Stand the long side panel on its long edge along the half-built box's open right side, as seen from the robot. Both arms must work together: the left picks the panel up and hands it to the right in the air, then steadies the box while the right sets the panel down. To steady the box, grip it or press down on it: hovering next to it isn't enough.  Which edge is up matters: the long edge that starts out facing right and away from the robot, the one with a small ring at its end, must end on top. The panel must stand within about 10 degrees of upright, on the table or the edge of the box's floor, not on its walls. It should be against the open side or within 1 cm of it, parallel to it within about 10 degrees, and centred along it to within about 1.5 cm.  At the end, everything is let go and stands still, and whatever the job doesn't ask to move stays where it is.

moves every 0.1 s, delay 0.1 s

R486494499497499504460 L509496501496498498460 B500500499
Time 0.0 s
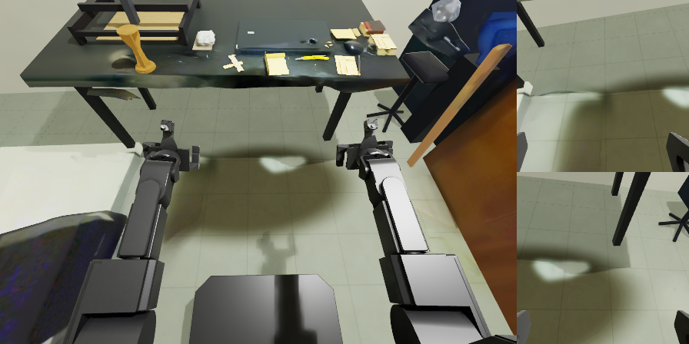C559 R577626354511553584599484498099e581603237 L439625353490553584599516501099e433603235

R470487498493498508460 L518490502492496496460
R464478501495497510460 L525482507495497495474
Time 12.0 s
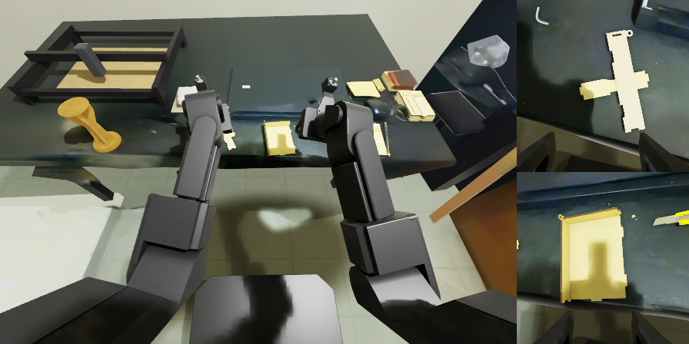C559 R531605350472578556595530505040e567601257 L468610356489588547597500523059e452598264

B520498500
B520498500
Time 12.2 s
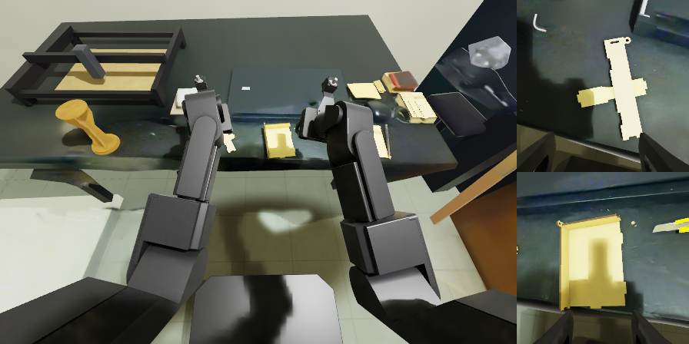C559 R531605350472578556595530505040e567601257 L468610356489588547597500523059e452598264

B521498500
B521498500
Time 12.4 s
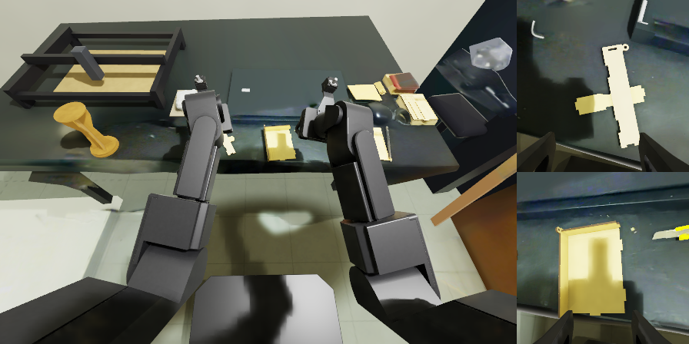C559 R531605350472578556595530505040e567601257 L468610356489588547597500523059e452598264

B521498500
B521498500
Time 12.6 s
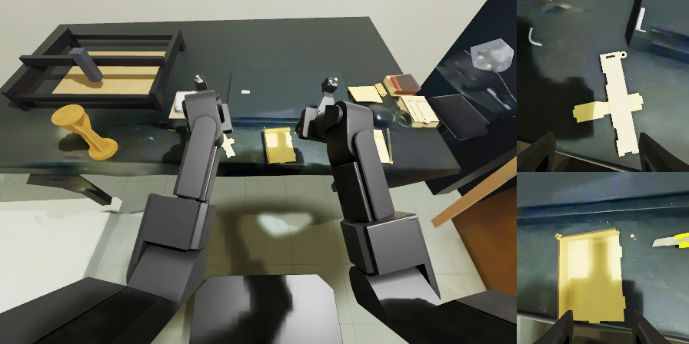C559 R531605350472578556595530505040e567601257 L468610356489588547597500523059e452598264

B521498500
B520498500
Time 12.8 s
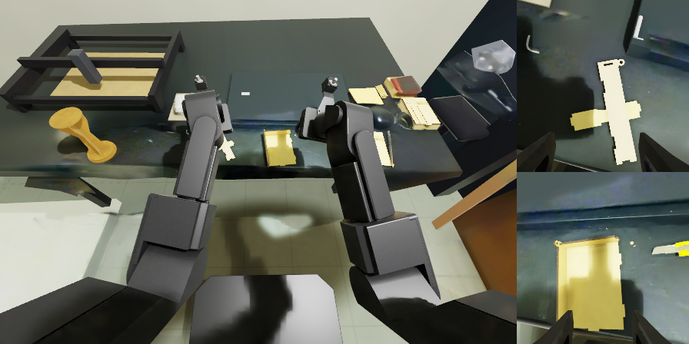C559 R531605350472578556595530505040e567601257 L468610356489588547597500523059e452598264

B520498500
B515498500
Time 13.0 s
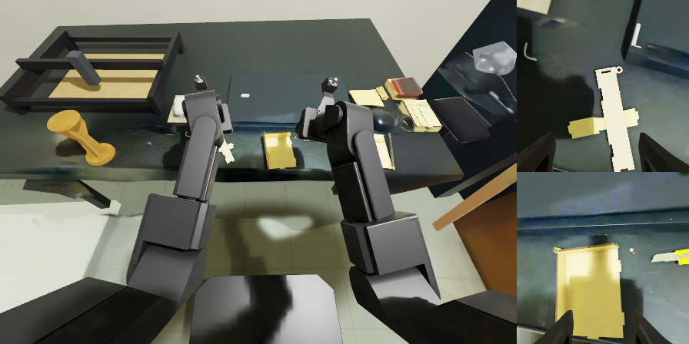C559 R531605350472578556595530505040e567601257 L468610356489588547597500523059e452598264

B511499500
B506499500
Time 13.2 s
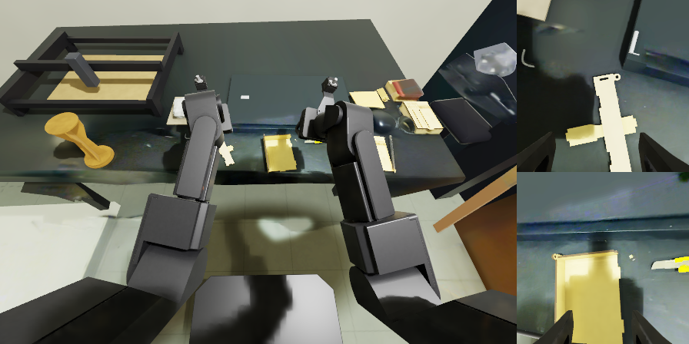C559 R531605350472578556595530505040e567601257 L468610356489588547597500523059e452598264

hold
hold
